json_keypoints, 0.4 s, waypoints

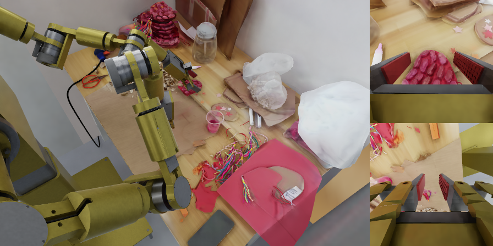R 399 -159 131, 5 12 -99, -93 37 0, 29. L 711 39 18, 57 -30 -76, -46 -89 0, 82. Camera 182 -609 857, 34 48 -81, 81 -58 0
{"right": {"points": [393.3, -173.6, 250.4, 421.5, -168.0, 131.3, 376.0, -149.7, 131.5]}, "left": {"points": [642.5, 74.9, 109.3, 687.3, -6.4, 17.8, 734.5, 83.9, 17.4]}}

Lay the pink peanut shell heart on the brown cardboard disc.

{"right": {"points": [393.3, -173.5, 250.3, 421.8, -168.1, 131.2, 375.6, -149.4, 131.4]}, "left": {"points": [621.9, 87.3, 144.5, 666.5, 5.6, 52.9, 714.2, 96.9, 52.6]}}
